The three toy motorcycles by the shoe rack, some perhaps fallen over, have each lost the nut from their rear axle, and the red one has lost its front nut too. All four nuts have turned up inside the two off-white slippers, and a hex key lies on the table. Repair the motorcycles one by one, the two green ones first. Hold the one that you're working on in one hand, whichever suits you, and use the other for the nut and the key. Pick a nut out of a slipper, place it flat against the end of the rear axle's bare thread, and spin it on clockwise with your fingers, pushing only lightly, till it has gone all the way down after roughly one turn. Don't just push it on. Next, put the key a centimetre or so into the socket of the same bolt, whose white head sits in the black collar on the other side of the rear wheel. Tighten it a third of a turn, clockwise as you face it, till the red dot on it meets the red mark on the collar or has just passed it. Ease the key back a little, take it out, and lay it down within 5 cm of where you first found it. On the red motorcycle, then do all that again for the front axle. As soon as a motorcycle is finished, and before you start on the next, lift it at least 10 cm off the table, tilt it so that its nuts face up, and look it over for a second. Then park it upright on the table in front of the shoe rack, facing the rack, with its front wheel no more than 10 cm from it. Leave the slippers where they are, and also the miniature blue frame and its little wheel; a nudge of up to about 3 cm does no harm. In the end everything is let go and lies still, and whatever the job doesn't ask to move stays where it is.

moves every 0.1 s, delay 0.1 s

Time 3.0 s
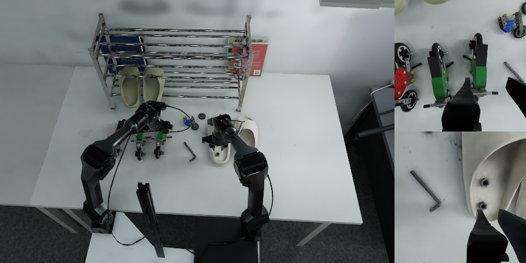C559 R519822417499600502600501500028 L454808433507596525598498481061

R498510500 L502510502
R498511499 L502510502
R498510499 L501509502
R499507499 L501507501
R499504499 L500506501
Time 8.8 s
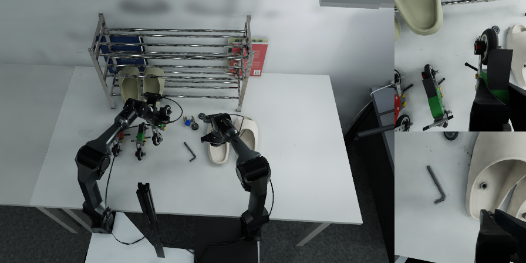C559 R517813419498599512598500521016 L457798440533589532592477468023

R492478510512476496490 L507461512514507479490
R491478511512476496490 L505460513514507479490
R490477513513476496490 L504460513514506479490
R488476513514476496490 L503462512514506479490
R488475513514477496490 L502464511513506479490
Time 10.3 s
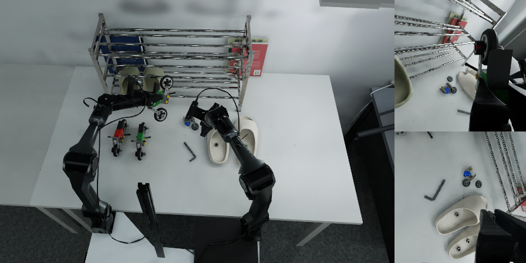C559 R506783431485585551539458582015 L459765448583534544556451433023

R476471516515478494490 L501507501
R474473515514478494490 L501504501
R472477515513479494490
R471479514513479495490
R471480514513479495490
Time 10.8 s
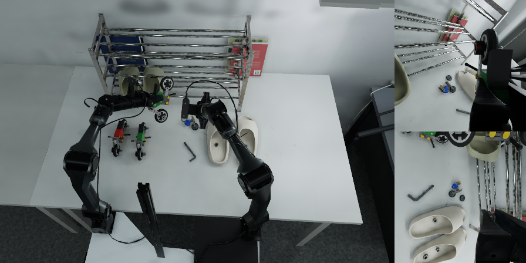C559 R498770436475576560509440579015 L460767449583534543555449435023

R471480514514478495490
R471480513515479494490
R471480513515479494490
R471481512515480494490
R471481512515480494490
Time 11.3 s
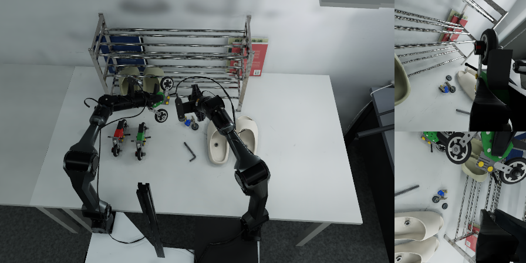C559 R489761441463567564481427565015 L460767449583534543555448434023

R471482511516480494490
R471482511516481495490
R471483511516481495490
R472484511516483495490
R478490508512488497490
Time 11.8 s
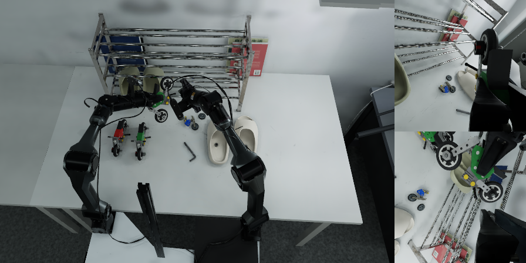C559 R481753444451558565459418541015 L460767449583534543555448435023

R480497510508492499490
R482502511505496500490
R482504512504497501490
R484504511503498501490
R487503509502498501490
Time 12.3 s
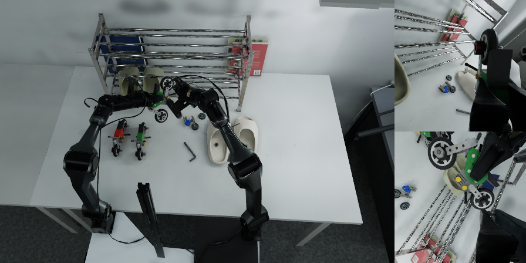C559 R475752448446553565452417529015 L460767449583534543555448435023

R488503507
R488504507
R488506507
R488506507
R489505506
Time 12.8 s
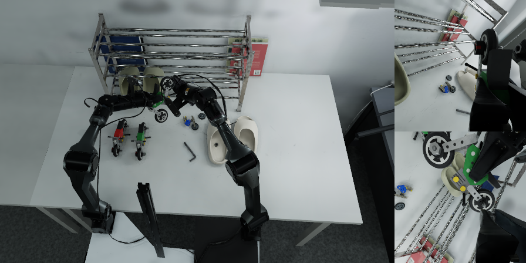C559 R473753450446553565452417527015 L460767449583534543555448435023

R491503504
R492502502
R492502502
R492502502
R492502502
R494501502
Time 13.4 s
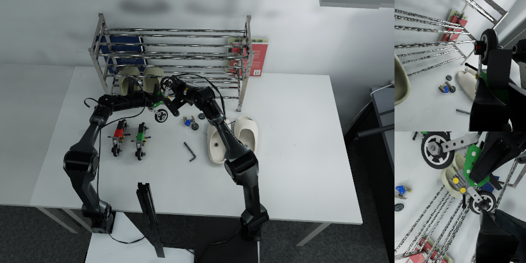C559 R472754451445553565451417527015 L460767449583534543555448435023

R496500501
hold
hold
hold
hold
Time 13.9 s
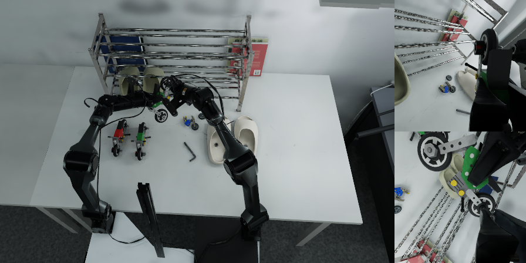C559 R471754451445552565452416526015 L460767449583534543555448435023

hold
R501502503
R502503505
R502504506
R499503506
R499503507
R499502506
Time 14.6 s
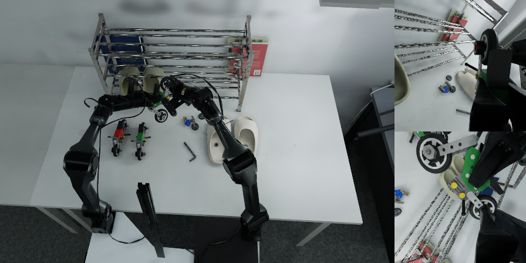C559 R470756452444552564453416528015 L460767449583534543555448435023

R500501504
R501500502
R502499501
R503499501
R503500501
R502500501
R502500501
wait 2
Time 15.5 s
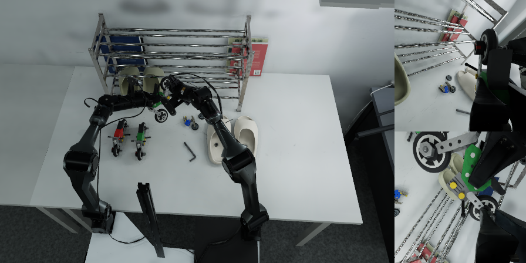C559 R469756453444552565453416527015 L460767449583534543555448435023

hold
hold
R503500501
R504500502
R504500502
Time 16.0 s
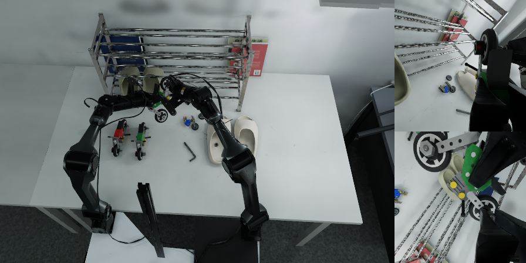C559 R469756453444552565453416527015 L460767449583534543555448435023

R503500501
hold
hold
hold
hold
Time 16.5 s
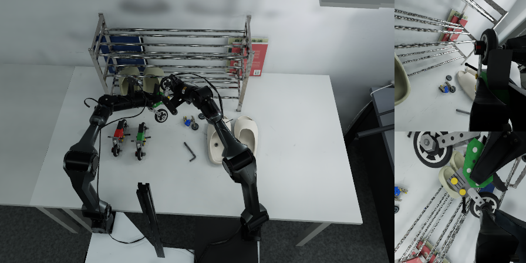C559 R470756454445552565452416526015 L460767449583534543555448435023

R497502500
R495503501
R495503502
R495503502
R495503501
R496502500
R496502500
R497501500
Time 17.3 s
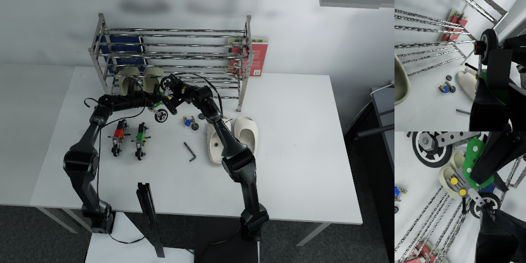C559 R470757455445552565452416526015 L460767449583534543555448435023

R498501500
hold
hold
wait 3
R498502502
R496503504
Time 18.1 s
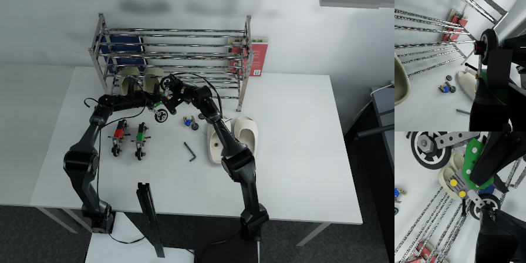C559 R469757455444552565453416527015 L460767449583534543555448435023

R497502504496504506490
R498501502491508511490
R499500501479519526490
R500500502469528538490
R500500502471526536490
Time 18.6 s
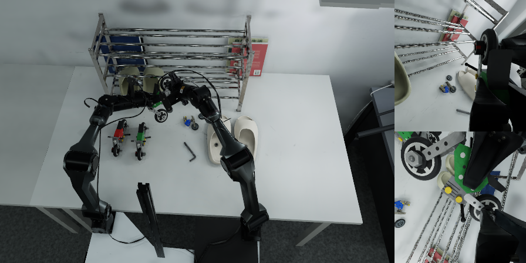C559 R468757456445552565472415544015 L460768449583534544556448435023

R500499503477520528490
R500500502474522532490
R499500501467528540490
R500500501470525537490
R501500502477520529490
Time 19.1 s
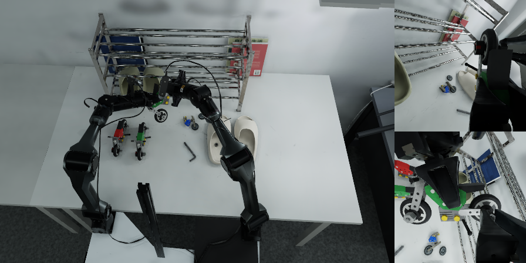C559 R468757456445552566531440574015 L459768449583534544556449435023

R501501501474522532490
R501501501468528540490
R501502501470526537490
R502501500477520529490
R502502500474522532490
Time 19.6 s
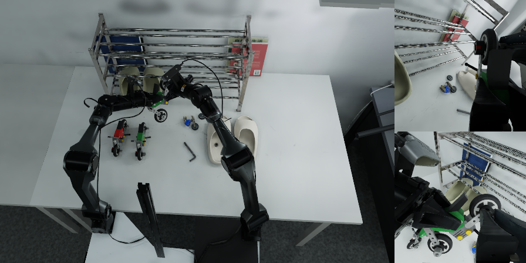C559 R468756457445552566573493567015 L459768449583534544556449435023

R502502500467528540490
R503502499470526536490
R504502500477520527490
R503502499475522530490
R503502499469527538490
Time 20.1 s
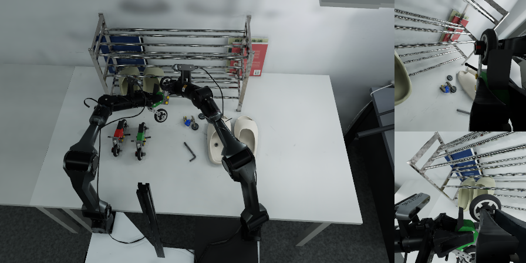C559 R469757457444552565582549531015 L459768449583534544556449435023

R503502499471525535490
R503503498478519527490
R503502498475522529490
R502502498469528537490
R502502498471526534490
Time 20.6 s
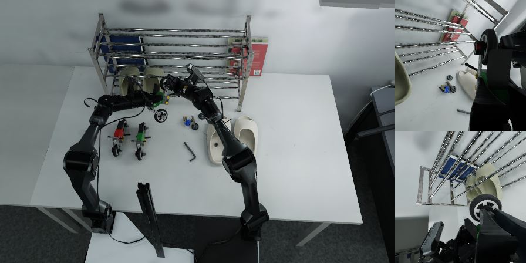C559 R469757457444551565551583479015 L459768449583534544556448435023

R502503497478520526490
R502502497476522529490
R502501497469527537490
R502501498476521529490
R502500498487511515490
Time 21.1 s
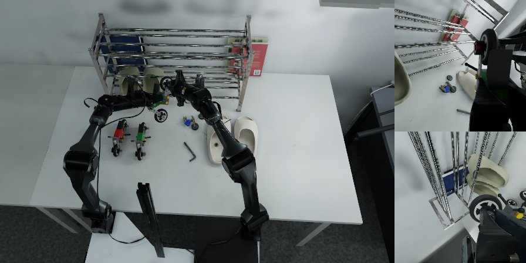C559 R469758457444551565496577436015 L459768449583534544556449435023

R502499498496503504490
R502499498
R502499498
R502499498
R502499498
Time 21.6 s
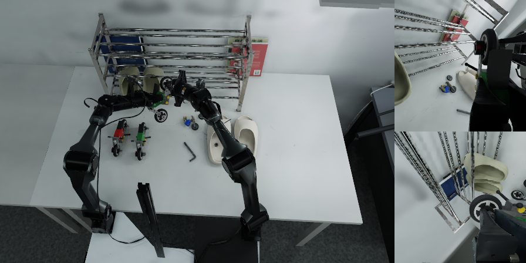C559 R469758457444551565484571431015 L459768449583534544556449435023

R502499499
hold
hold
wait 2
R500500499501499499517
R500500499501500499517
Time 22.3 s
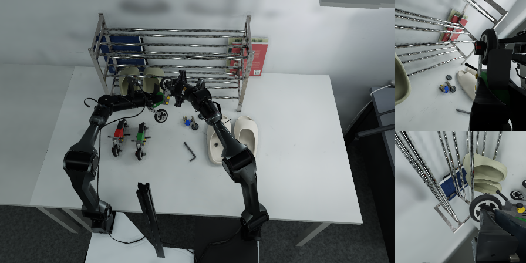C559 R469758457444552565485571431017 L460768449583534543555448435023

R500500500500500500512
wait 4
R498499500
R496498499
R497498499
R497498500
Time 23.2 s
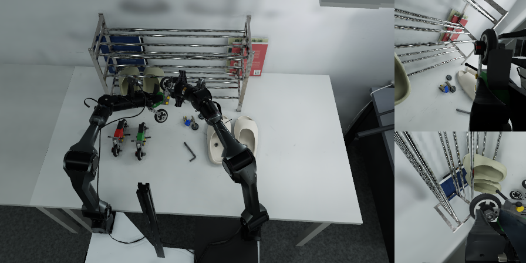C559 R470757456444552565485571431031 L460768449583534543555448435023

R498499500513489485500
R499499500525478469500
R498500501535470458500
R498499501538467455500
R499498501539466455500
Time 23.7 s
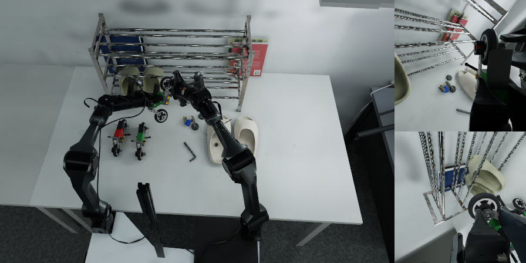C559 R469758456445553565526584453031 L460768449583534543555448435023

R499497501539466455500
R500496501540466455500
R501495502540466455500
R502495503540466455500
R503495503540466455500
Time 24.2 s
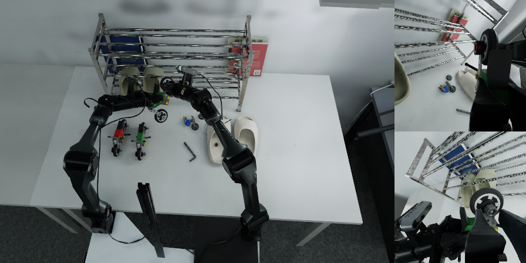C559 R468759455444553564580555524031 L460768449583534543555448435023

R502495503540466455500
R502497503539466454500
R502499503538467454500
R502501503538467454500
R502502503538467454500
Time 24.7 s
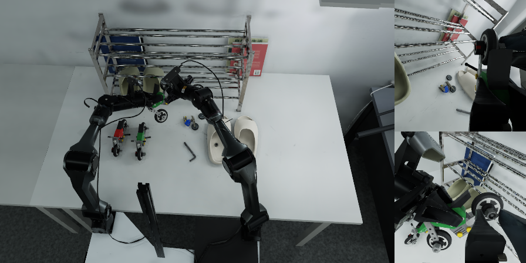C559 R468757455444552565563475574031 L460768449583534543555448435023

R501502503538467454500
R501501503525478469495
R501501503513489484495
R501501503503497495495
R501502503501499498495
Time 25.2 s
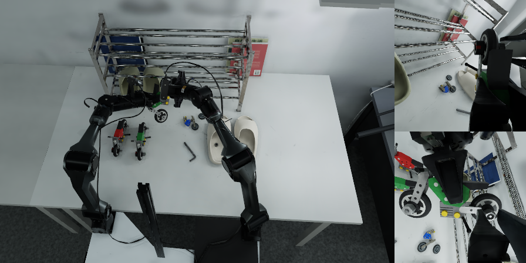C559 R469757455444551565515429569026 L460768449583534543555448435023

R501502503500500499495
R501502503500500500495
R501501502500500500495
R502500502500500500495
R501501501500500500495
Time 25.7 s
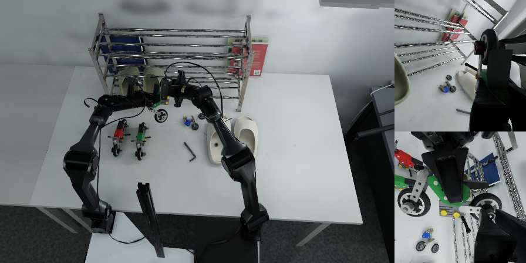C559 R469757456444551565514428568017 L460768449583534543555448435023

R501501501499500500495
R501501501499500500495
R501501501499500500495
R500503503500501500508
R499505506
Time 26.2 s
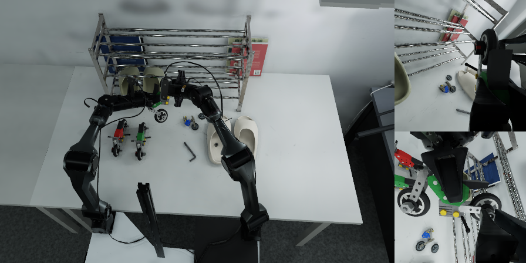C559 R469757456444552565513429569016 L459768449583534543555448435023

R498504506488512516500
R499504505475523531500
R500504504465531542500
R500504503462534546500
R500504502461535547500
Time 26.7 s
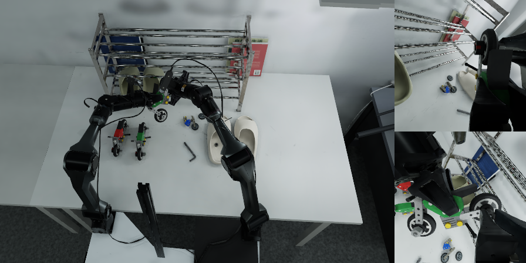C559 R468757457444551565550458576016 L459768449583534544556448435023

R500504501461535547500
R500504501461534547500 L501499498
R500504500461534547500 L501499499
R500503499462534546500 L501499498
R499503499462534546500 L501499498
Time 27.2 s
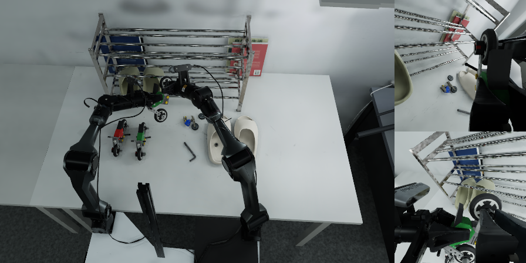C559 R468757458444551565582541539016 L459768449583535544556449435023

R499503499462534546500
R499503499462533546500
R498502498462533546500
R498502498463533545500
R498501498462534545500
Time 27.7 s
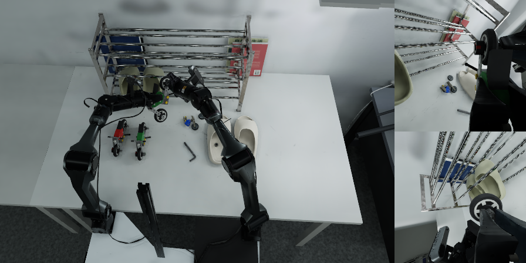C559 R468758458444551565539586467016 L459768449583535544556448435023

R498501498462534546500
R498499497475523531518
R498498496488511515518
R500496493497503504509
R503494491 L499500502
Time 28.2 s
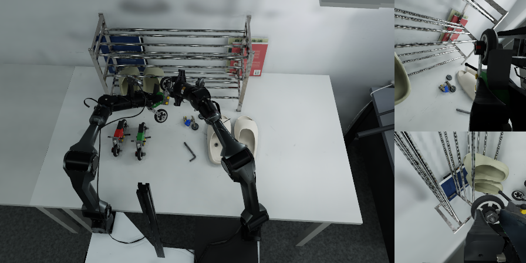C559 R469758458444551565484570431032 L459768449583534543555448435023

R508488484 L499501502
R513482478 L499501502
R511483482 L499501502
R506488489 L499501502
R502495494 L499501502
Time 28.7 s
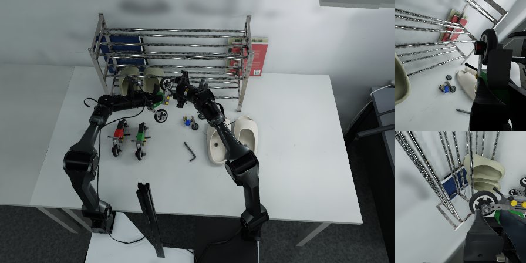C559 R472754453445551566483570431033 L459767449583534543555448435023

R500498495 L499500502
R500498495
R500496495
R500497496
R499498497
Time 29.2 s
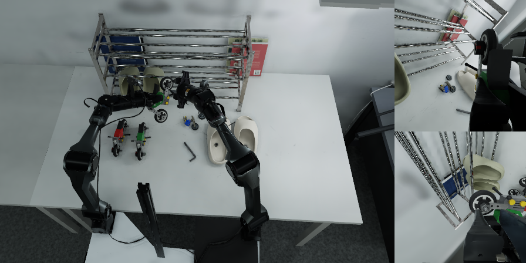C559 R473754453445552565484570431033 L459767449583534543555448435023

R499499498
hold
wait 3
R503497496
R507493491
R509498485502497496526
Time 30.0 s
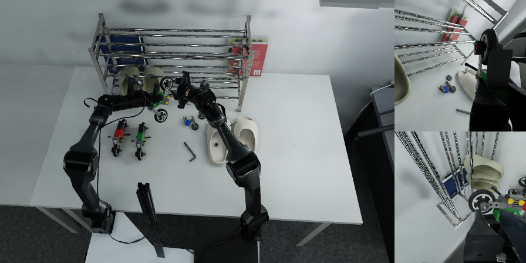C559 R473753451445551565484571431033 L459767449583534543555449434023

R509504480504493492526
R508514479507490487513
R506519480510488485500
R506521481513487485500
R506522481514487485500
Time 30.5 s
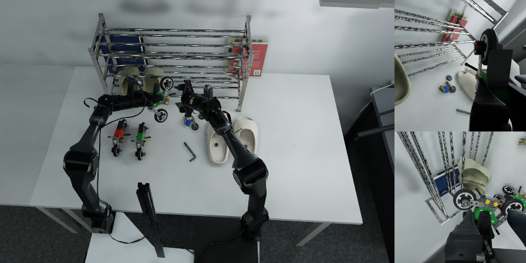C559 R478758442445556562504576435058 L459767449583534543555449434023

R506524481514487485500
R506525482515487485500
R506527482516488485500
R507529483516488485500
R505530483517489485500
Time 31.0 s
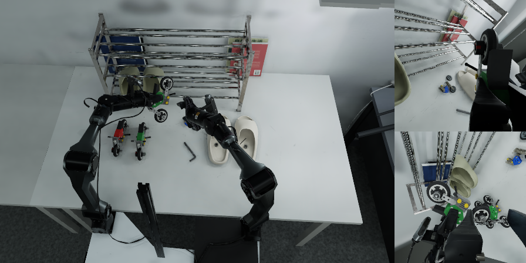C559 R482771433446558561533581452058 L459767449583534543555449434023

R504532484518489486500
R501533486519490486500 L500501500481493491490
R500534488519490486500 L500501500462486481490
R498520493514493491500 L500501500466487483490
R497520493513493490500 L500501500461485481490
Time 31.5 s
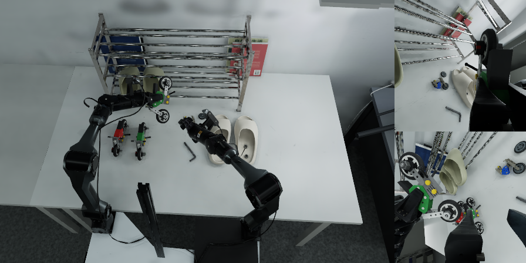C559 R484787425448556564555580476058 L459767449583534543553429453023

R495524491514491488500 L500501500455483478490
R495518493511493491500 L500501500465487483490
R495522492512492489500 L500502500462485481490
R495528490513491487500 L500502500456483478490
R497535487513491483500 L500503500445479473490
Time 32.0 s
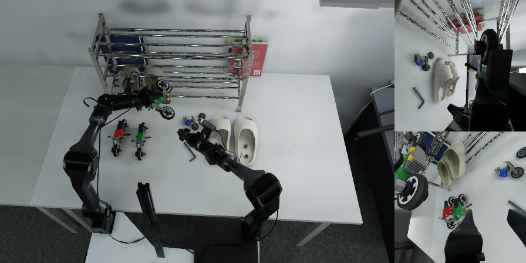C559 R483796420448553567568573496058 L459767449583534544534406509023

R500537487513492482500 L501502500442478471490
R503535488513492481500 L501502500441477471490
R505534489513492481500 L500503500441477471490
R506532488513492480500 L500503500441477471490
R507530488513492480500 L501503500441478471490
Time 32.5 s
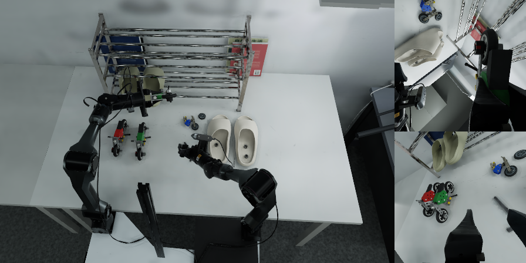C559 R484810413452555569584552517058 L460766448583534544483441579023

R509528489512493480500 L501503500441477470490
R511527489512493480500 L501503500441477470490
R512525490512493480500 L500504500460485480490
R512522491511493481500 L500504500478493490490
R509515495508495486500 L500504500492498497490
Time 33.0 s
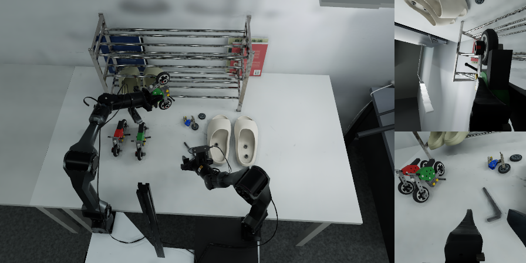C559 R489821407459556572591523534058 L460766449583534544448517584023

R507513497507496488500 L500504500497500499490
R506512498506497489500 L501504499
R506513499506497489500 L501504499
R506512499505497491500 L501503499
R504508500504498494500 L501502499
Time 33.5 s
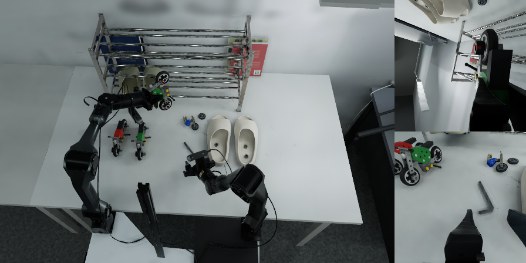C559 R492826405463556574591505541058 L460766449583534544447520583023

R501506503502499497500 L501502498
R499506506 L501501498
R498506508
R497504508
R497501508
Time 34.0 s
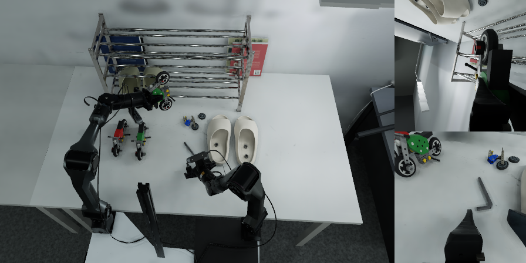C559 R493829405465557574590500543058 L460767449583535544448521583023

R497499507
R497499506
R497499505
R498499505
R498499504
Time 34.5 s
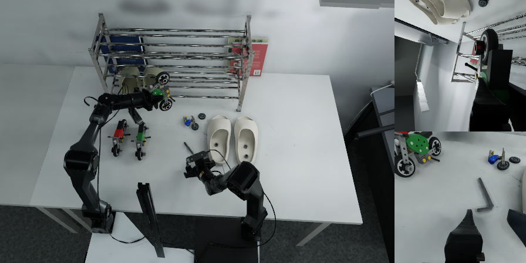C559 R492829406465557574590500543058 L460767449583535544448521583023

R499499503
hold
hold
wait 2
R498502504501501500507
R496503509501502500507
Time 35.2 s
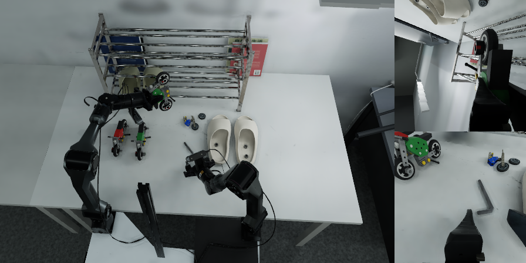C559 R492829407464556575590500543060 L460767449583535544448521583023

R493506515
R492508519500503500500
R493510519
R493511517
R494513514
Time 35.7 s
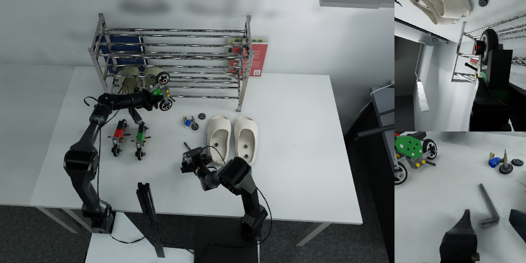C559 R488832414467555576592500540065 L460767449583535544448521583023

R494513512
R495512510
R496511510
R497509508
R497508506
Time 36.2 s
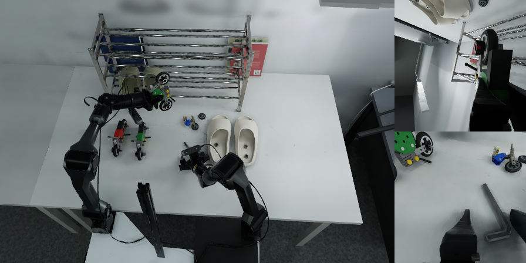C559 R486837419467555577592500540065 L460767449583535544448521583023

R499507501
R501507498
R502507497498500498460
R502507497498500498460
R502508496498500498460
